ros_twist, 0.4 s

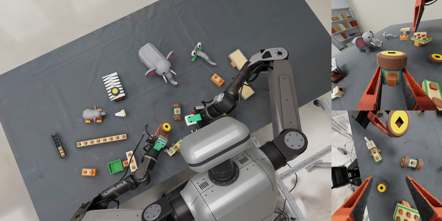R 240 -60 159, 5 46 -89, 97 -25 -7, 71. L 289 77 118, 57 -77 -28, -82 -53 -21, 31. Camera 151 139 1281, 18 -10 -98, -49 -87 0

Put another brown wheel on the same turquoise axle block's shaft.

right_twist: {linear: {x: -0.030, y: -0.046, z: -0.026}, angular: {x: -0.04, y: -0.05, z: 0.12}}
right_gripper: {position: 0.071}
left_twist: {linear: {x: 0.000, y: 0.000, z: 0.000}, angular: {x: 0.00, y: 0.00, z: 0.00}}
left_gripper: {position: 0.019}
